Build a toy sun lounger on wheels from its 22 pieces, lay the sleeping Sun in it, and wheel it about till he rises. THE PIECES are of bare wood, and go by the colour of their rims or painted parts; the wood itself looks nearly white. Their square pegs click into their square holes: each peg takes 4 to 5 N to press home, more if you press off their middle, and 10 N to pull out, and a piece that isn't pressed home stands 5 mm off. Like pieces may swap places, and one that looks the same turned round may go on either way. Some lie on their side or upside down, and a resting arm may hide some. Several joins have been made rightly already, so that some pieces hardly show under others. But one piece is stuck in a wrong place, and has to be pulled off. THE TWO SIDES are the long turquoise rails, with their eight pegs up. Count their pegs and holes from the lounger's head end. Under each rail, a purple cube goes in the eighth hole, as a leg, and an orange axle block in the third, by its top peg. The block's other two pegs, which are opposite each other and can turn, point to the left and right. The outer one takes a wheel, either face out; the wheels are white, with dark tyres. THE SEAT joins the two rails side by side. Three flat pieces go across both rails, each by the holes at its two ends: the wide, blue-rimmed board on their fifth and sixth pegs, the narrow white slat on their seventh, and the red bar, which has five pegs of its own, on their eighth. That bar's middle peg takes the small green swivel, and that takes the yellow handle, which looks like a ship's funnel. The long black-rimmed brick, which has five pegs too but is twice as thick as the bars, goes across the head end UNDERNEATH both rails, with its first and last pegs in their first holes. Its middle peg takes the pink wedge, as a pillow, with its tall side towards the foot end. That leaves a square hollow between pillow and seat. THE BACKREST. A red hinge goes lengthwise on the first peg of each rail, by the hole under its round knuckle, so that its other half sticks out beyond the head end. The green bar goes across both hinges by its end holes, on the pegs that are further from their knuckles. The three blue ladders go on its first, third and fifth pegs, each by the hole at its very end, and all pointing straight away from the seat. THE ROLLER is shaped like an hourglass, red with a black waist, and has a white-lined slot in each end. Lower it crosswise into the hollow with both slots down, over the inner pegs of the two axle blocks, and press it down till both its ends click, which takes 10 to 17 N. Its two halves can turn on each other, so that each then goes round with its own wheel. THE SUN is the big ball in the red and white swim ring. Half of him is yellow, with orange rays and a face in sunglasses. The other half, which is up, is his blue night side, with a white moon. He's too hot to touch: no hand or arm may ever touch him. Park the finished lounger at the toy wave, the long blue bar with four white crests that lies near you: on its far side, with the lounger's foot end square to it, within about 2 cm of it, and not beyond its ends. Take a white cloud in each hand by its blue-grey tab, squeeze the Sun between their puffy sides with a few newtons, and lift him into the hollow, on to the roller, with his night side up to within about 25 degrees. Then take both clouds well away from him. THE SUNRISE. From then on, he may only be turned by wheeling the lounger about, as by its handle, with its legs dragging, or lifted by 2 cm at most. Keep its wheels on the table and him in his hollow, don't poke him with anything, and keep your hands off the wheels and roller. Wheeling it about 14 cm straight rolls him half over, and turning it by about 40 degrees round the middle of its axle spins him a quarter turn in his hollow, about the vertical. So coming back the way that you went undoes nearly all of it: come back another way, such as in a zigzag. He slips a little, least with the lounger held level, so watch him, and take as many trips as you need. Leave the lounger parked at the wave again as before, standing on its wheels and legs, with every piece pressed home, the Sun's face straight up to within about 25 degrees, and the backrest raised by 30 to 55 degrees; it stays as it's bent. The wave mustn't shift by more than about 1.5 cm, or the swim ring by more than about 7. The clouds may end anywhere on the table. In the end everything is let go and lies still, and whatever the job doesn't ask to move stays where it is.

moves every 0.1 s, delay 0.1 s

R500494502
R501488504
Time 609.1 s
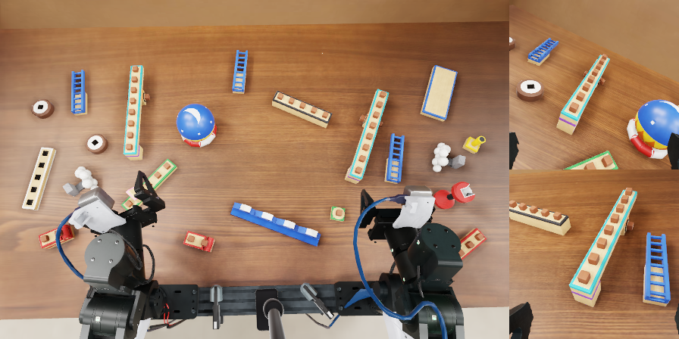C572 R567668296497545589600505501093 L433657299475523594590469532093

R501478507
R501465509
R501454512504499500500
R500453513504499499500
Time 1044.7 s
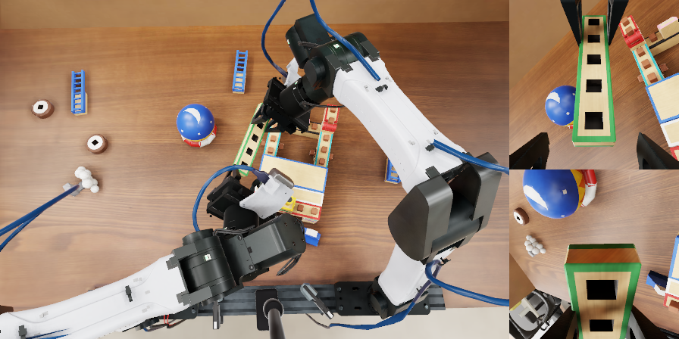C572 R500653327438578491576557467031 L494646300502549587575557467054

L499514510499501503500
L499514510498501503500
L501512510
L502512511498502500500
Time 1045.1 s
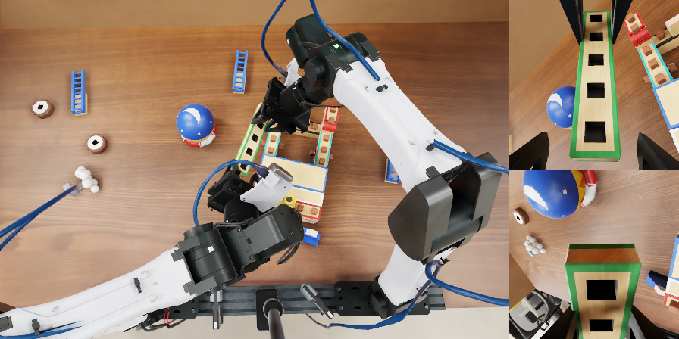C572 R500653327438578491576557467031 L493649303499548588574559468054

L503512511498503500500
L503512509497503501500
L503511506497503501500
L503510505497503500500
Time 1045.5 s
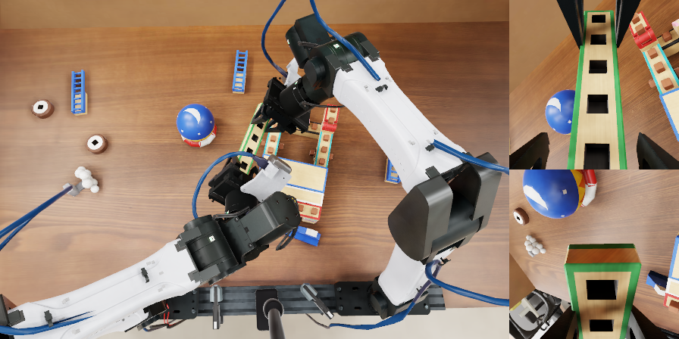C572 R500653327438578491576557467031 L493651308498548588574559469054

L503509505498503499500
L503508505498503499500
L504505504498502498500
L505500504499502496500
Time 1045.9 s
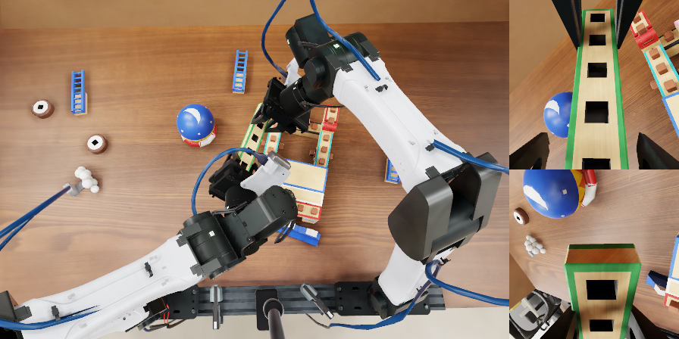C572 R500653327438578491576557467031 L493652310499548588574560469054

L506499502499502496500
L505499501499502496500
L505500500499502497500
L505500500499502497500
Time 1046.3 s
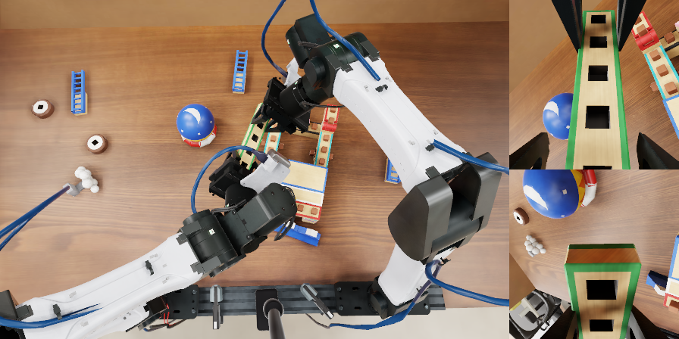C572 R500653327438578491576557467031 L493652310499548588574559469054

L505500500499502497500
L505500500499502497500
L504500500
L502500500
hold
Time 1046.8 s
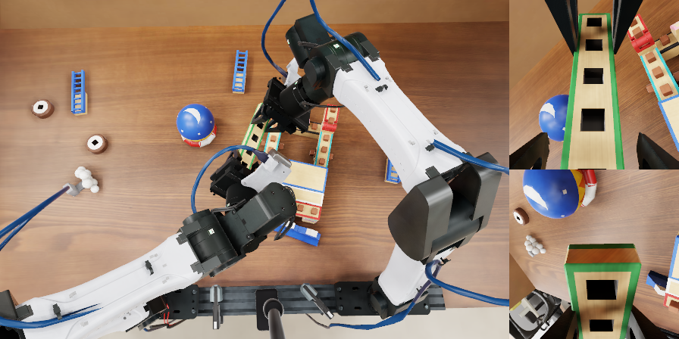C572 R500653327438578491576557467031 L494653310501549587575557467054

hold
L500499500500500500460
L500499500501500500460
L500499500501500500466
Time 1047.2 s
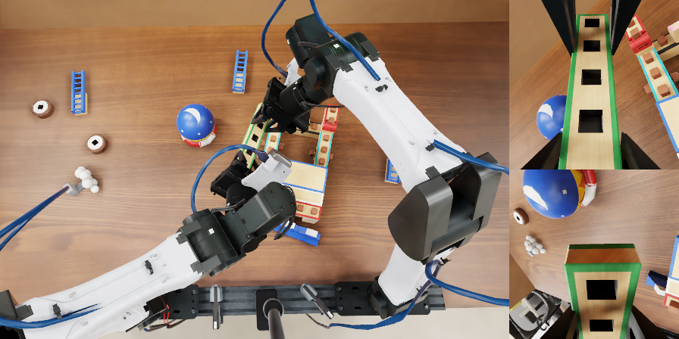C572 R500653327438578491576557467031 L494653310502549587575557467032

L500499500500500500470
L500499500500500500470
L500499500500500500470
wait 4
R499500500500500501514
R499499500500500501514
